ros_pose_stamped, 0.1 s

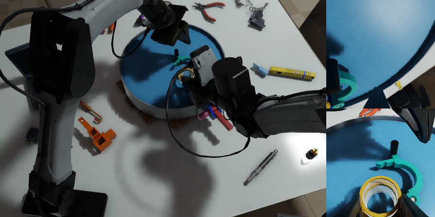R 345 30 98, 66 62 -43, 69 -73 0, 39. L 446 52 115, 11 -51 -86, 86 -38 33, 0. Camera -88 -1 737, 46 12 -88, 13 -99 -7
right_pose: {position: {x: 0.3445, y: 0.0300, z: 0.0981}, orientation: {x: -0.787, y: -0.313, z: -0.494, w: 0.196}}
right_gripper: {position: 0.0394}
left_pose: {position: {x: 0.4462, y: 0.0523, z: 0.1149}, orientation: {x: 0.827, y: 0.494, z: -0.088, w: 0.254}}
left_gripper: {position: 0.0000}

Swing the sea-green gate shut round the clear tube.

right_pose: {position: {x: 0.3444, y: 0.0299, z: 0.0982}, orientation: {x: -0.788, y: -0.312, z: -0.494, w: 0.195}}
right_gripper: {position: 0.0274}
left_pose: {position: {x: 0.4425, y: 0.0568, z: 0.1026}, orientation: {x: 0.828, y: 0.504, z: -0.080, w: 0.230}}
